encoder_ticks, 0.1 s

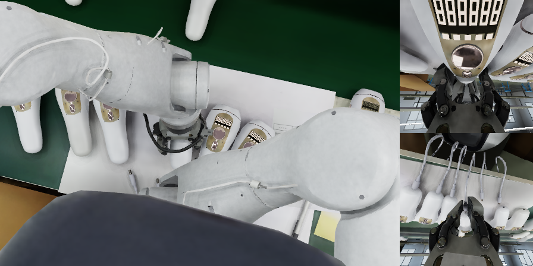R joints 14 -104 -47 -107 -70 -41 28, 199 37 50, 11 2 -99, -22 98 0, 9. L joints -15 -88 54 -84 -99 35 -21, 305 58 48, -24 -5 -97, 22 -98 -1, 55. Camera 190 -10 974, 16 4 -99, 24 -97 0
2206,860,1515,827,1246,1585,2368,9,1881,1042,2668,1090,927,2445,1811,55

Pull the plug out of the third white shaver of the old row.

2198,867,1520,829,1239,1575,2370,0,1881,1042,2668,1090,927,2445,1811,40
